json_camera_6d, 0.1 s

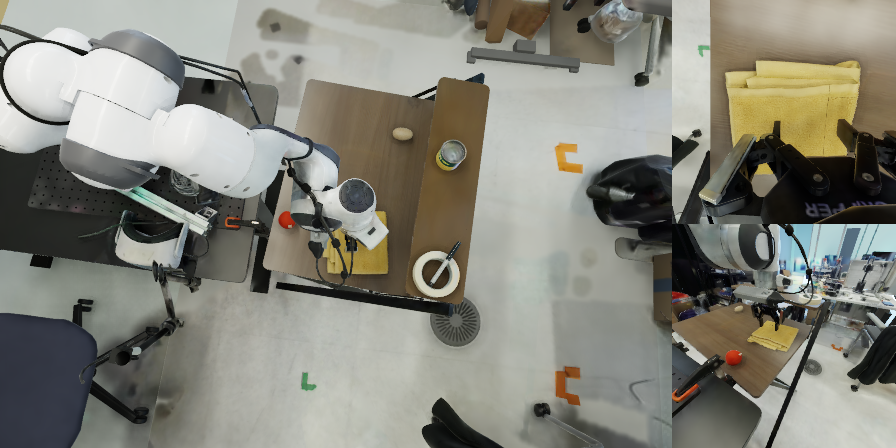R 39 21 1085, -1 22 98, -1 -98 22, 71. Camera 1119, 0 -22 -98
{"arm": {"position": [0.039, 0.021, 1.085], "rotation": [-1.000, 0.004, -0.007, -0.005, -0.975, 0.221], "gripper": 0.071}}

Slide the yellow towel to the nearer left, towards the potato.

{"arm": {"position": [0.042, 0.022, 1.099], "rotation": [-1.000, 0.003, -0.006, -0.004, -0.975, 0.222], "gripper": 0.070}}
